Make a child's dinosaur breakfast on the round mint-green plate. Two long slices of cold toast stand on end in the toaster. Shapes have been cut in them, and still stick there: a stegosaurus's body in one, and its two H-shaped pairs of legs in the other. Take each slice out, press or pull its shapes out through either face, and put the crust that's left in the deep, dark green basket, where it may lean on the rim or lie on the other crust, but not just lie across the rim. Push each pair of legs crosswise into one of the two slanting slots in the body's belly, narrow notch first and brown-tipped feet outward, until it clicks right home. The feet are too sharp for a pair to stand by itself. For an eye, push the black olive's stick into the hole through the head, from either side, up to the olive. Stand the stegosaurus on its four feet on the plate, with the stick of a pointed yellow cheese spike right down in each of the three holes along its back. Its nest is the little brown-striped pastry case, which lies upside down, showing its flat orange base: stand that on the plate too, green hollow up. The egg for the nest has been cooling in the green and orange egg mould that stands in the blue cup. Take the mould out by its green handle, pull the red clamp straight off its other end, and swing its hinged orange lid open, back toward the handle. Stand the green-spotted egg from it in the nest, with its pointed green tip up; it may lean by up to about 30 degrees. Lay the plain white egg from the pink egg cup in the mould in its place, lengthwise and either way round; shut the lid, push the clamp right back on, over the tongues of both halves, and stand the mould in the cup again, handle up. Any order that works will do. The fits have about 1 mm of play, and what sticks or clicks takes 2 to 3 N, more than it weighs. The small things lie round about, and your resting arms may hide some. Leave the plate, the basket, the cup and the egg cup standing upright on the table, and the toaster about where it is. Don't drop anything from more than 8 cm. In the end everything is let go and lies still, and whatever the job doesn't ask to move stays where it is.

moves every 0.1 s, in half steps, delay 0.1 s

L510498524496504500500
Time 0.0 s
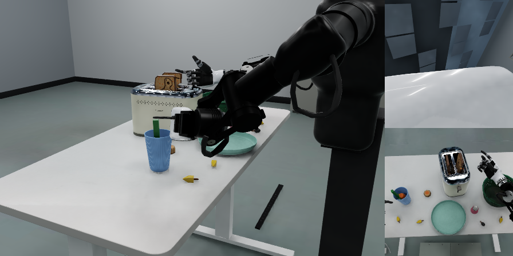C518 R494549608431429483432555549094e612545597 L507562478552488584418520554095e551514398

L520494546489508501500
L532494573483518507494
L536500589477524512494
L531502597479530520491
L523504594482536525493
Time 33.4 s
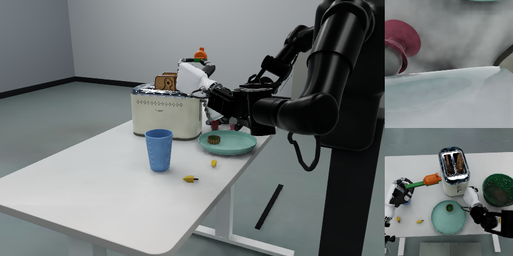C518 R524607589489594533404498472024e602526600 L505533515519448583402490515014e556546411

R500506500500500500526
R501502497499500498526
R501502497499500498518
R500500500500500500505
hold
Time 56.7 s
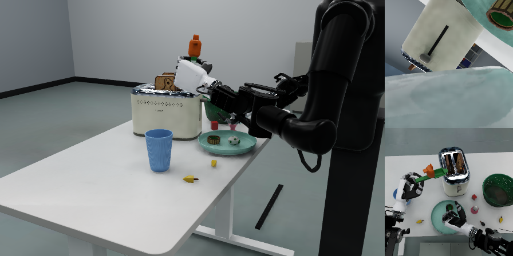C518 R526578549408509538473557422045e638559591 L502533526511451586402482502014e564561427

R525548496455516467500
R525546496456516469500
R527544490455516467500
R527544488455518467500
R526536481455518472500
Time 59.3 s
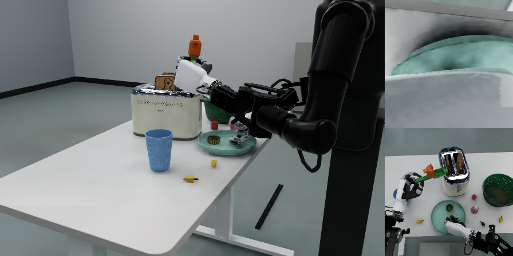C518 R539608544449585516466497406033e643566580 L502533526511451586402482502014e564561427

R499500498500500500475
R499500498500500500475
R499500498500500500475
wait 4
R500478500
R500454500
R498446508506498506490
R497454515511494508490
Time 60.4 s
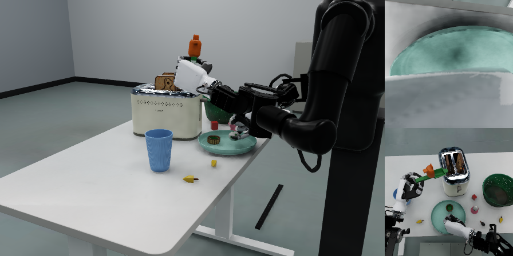C518 R539604543450585516466497406029e642566581 L502533526511451586402482502014e564561427

R496464531527490513490
R491464543538486521490
R489462544546482523490e494464553
R486456546552482525490e491460555
R482450543553482526490
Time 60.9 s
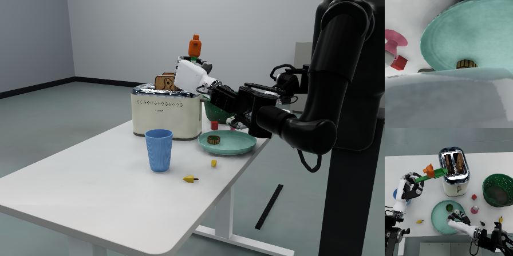C518 R537594551437571530475518405029e642561589 L502533526511451586402482502014e564561427

R483448536552480525490
R483448527552478525490
R480446522551478527490
R482448514548476527490
R484450508547474525490
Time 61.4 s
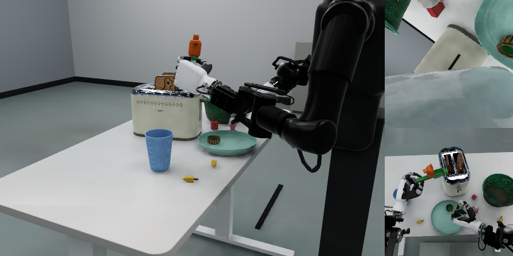C518 R531580561417534543481556419029e640553598 L502533526511451586402482502014e564561427

R486452503547472525490
R486456499546472528490
R486462491546470528490
R488466486545470526490e478454527
R491472482543470525490e476456524
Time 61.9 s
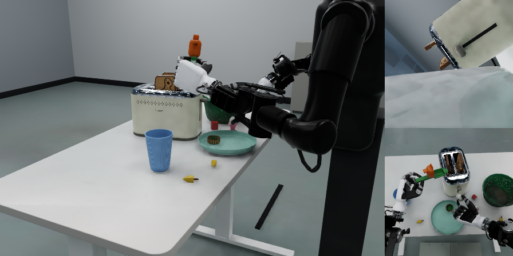C518 R527567560403492523481583448029e636544605 L502533526511451586402482502014e564561427

R491476480545468526490
R491486475545468526490
R493490470543468525490
R497500468543468525490
R497506465544466527490
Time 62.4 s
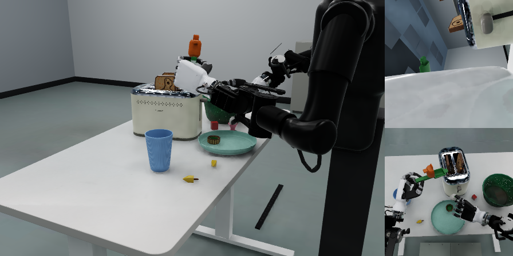C518 R525562552407467486470593478029e630536609 L502533526511451586402482502014e564561427

R497514465543466525490
R500518466543468525490
R501524468544468527490
R501530468545468528490
R501536472546470528490
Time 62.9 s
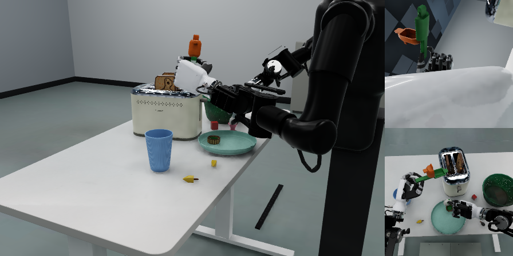C518 R525567543427460444450587503029e622532608 L502533526511451586402482502014e564561427

R502538474546472528490
R501540481546474528490
R501542486546476528490
R501542493547478529490
R499540498547480529490
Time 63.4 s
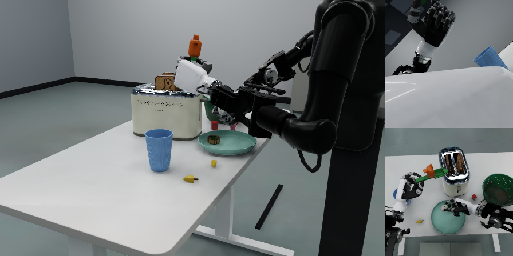C518 R526577537454476414426564522029e615531606 L502533526511451586402482502014e564561427

R497538506549484528490
R495536512549486528490
R493530517549488528490
R491528521551490527490
R487522523548492527490
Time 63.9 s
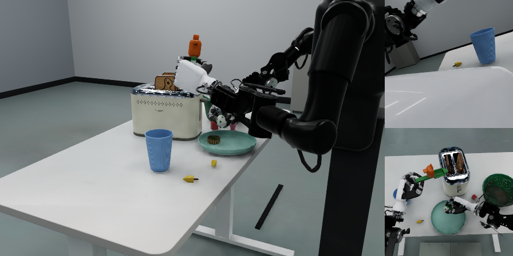C518 R526587539469505405411533531029e611529605 L502533526511451586402482502014e564561427

R487520523547494525490
R484516525544498520490
R483512523542500516490e485494492
R484506517532502513490e493502495
R490504510518502509490
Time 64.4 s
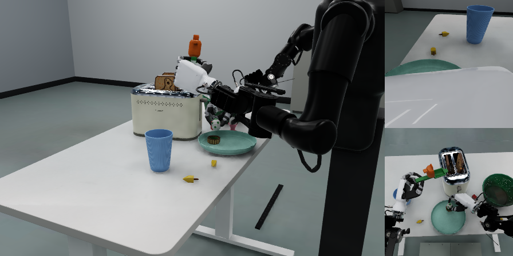C518 R522593546468541415406497534029e606525603 L502533526511451586402482502014e564561427

R495504503508502502490
hold
hold
hold
hold
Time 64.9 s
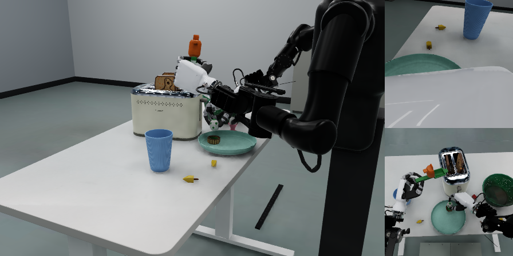C518 R521593547466546418406493535029e605526602 L502533526511451586402482502014e564561427

R500506500504502500490
R499512498509504500490
R500510496507502501490
R500510496505502502490e505520497
R499514498e511526499
R504514498
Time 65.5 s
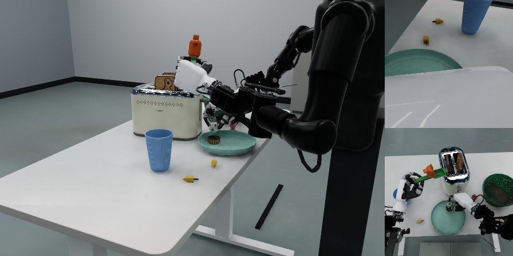C518 R520595547464550421407490537029e604527601 L502533526511451586402482502014e564561427

R502514499
R500514500
R500512500
R500512500e515526499
R500514500e517530498
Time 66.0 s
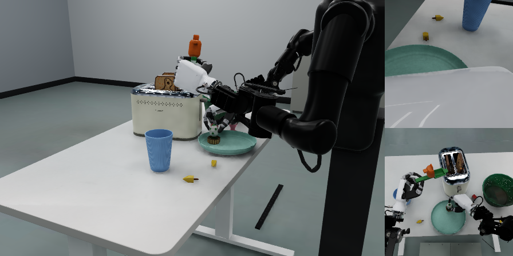C518 R520598547464550421408491537029e605530601 L502533526511451586402482502014e564561427

R502516504
R503516501
R502514499
R500512500
R500510500
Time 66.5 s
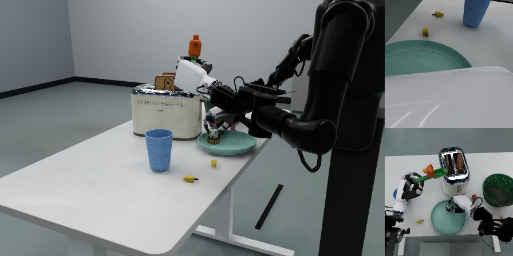C518 R520602547464550421408491537029e607535600 L502533526511451586402482502014e564561427

R502508499e512520498
R502506499e515520499
R502508504
R500506504
hold
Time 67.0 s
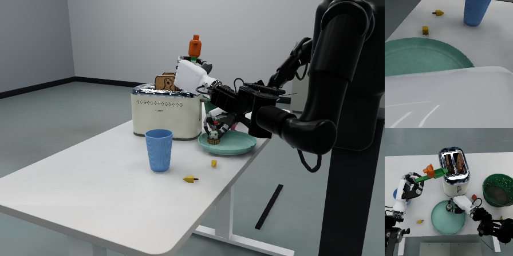C518 R520603547464550421408491537029e609538599 L502533526511451586402482502014e564561427

hold
hold
R501502502502500499524
R501502502502500499524
R500502500502500499517
R502502499502500499505
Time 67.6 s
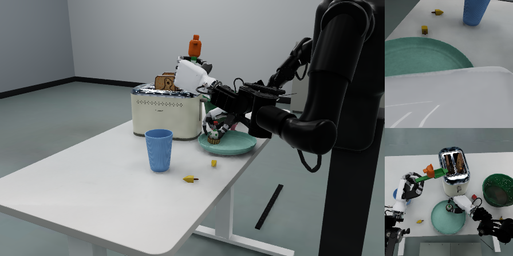C518 R520603547463550422408490537041e609538599 L502533526511451586402482502014e564561427

hold
hold
hold
R502478499
R502454499
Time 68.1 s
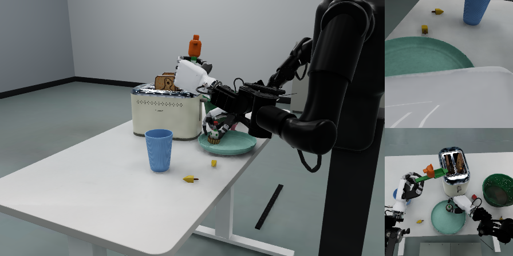C518 R520603547463551422408490537042e608538599 L502533526511451586402482502014e564561427

R500438504499498503500
R506440506499494503500
R526442515505482502500
R542436523510472502500
R548440544518468504500
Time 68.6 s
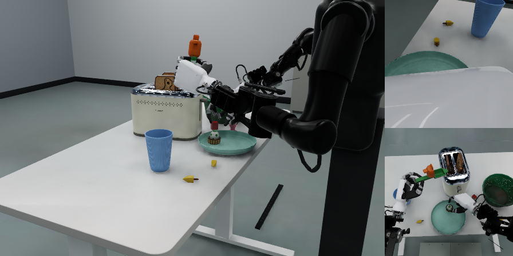C518 R524592546470552420405491530042e611529605 L502533526511451586402482502014e564561427

R551444554524468507500
R550456569532472513505
R547464575534472518505
R541482578540476520505
R535494579545480521500
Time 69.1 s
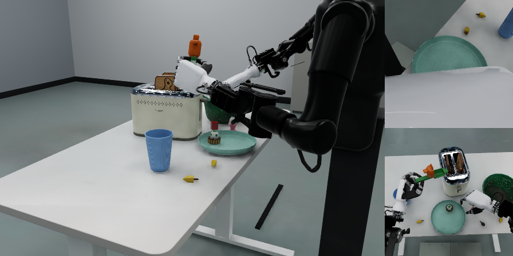C518 R540581561489572431402480494044e625512613 L502533526511451586402482502014e564561427

R523506565545484517500
R515512553544488511500
R503518535541492501500
R495524525540496495500
R485522510538498487500
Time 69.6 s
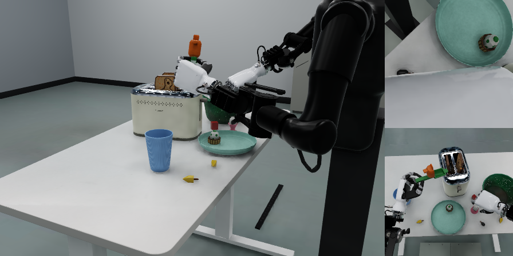C518 R545586576490593464406480474045e630507614 L502533526511451586402482502014e564561427

R481522503534500479500
R478510496523500483500e450502486
R480506497514500488500e462504488
R487500498506500494500
R493496495
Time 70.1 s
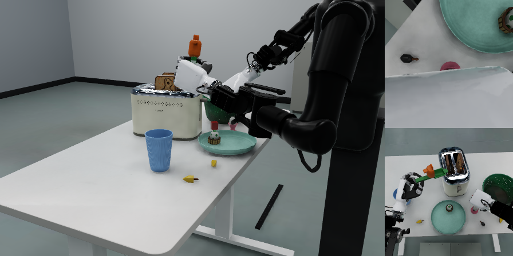C518 R542591579505599487404501472045e619506611 L502533526511451586402482502014e564561427

R496496497
R496496497
R496496497
R496496497
R496496497
R497498499
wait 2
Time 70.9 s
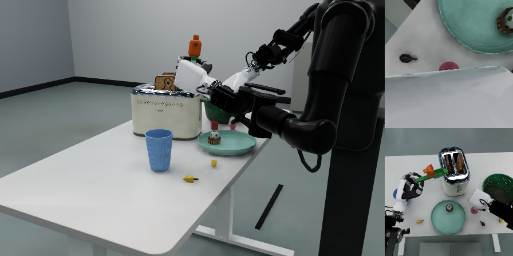C518 R541591578505599487404501472045e618506611 L502533526511451586402482502014e564561427

hold
R500516500
R500528500
R504530500
R502526499
R502522499
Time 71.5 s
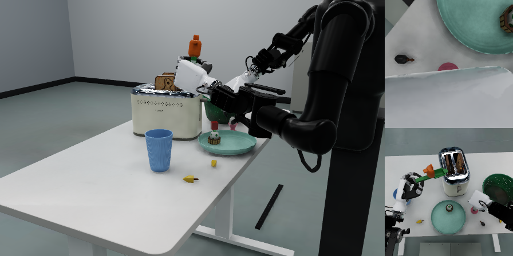C518 R541595578504599487404501472045e617509611 L502533526511451586402482502014e564561427

R503520501
R503518501
R503512501
R502512499
R500514500
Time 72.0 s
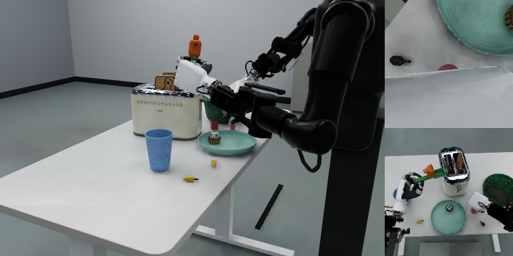C518 R541598578505599487404501472045e616511610 L502533526511451586402482502014e564561427

R503516501
R503510501500500500460
R503504501500500500460
R500502500500500500476
R501502502500500500478
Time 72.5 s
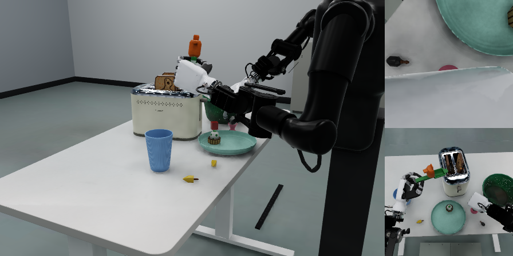C518 R541600578504599487404500472026e616512610 L502533526511451586402482502014e564561427

R503502501500500500478
R503502501500500500478
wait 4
R500476500
R500452500
R492434498498500501490
R491432496494500501490
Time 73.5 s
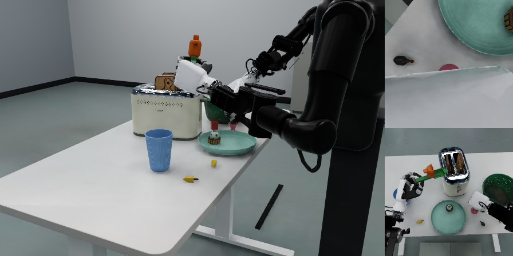C518 R542597578505599487404501472026e617510611 L502533526511451586402482502014e564561427

R479420486482502500490
R471410479470504500490
R457392475460504501490
R454384472454506499490
R448380471450506499490
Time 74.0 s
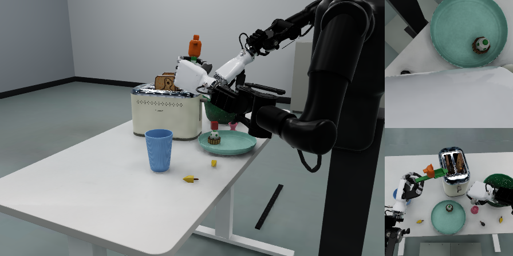C518 R536574572507592461403497475026e620502611 L502533526511451586402482502014e564561427

R449380468447504499490
R446386467445504500490
R445392466443504499490
R447406465442504497490
R447418465443504494490
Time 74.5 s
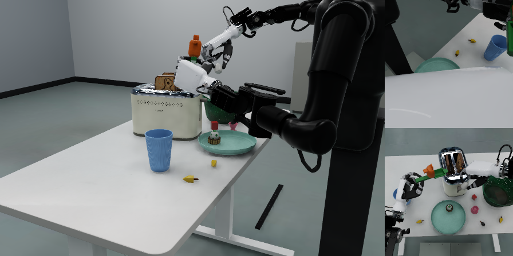C518 R524544563506561421402488483026e615501609 L502533526511451586402482502014e564561427

R449434464443504494490
R450444461441504495490
R454460461440504493490
R456470460442504492490
R462482463450502495490
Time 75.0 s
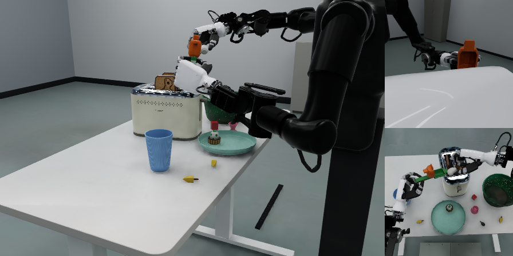C518 R511528555504512401401488495026e605509604 L502533526511451586402482502014e564561427

R466486466455502497490e469558471
R475490475467502497490e479548477
R485494481476500497490
R493496490488500499490
R497496495
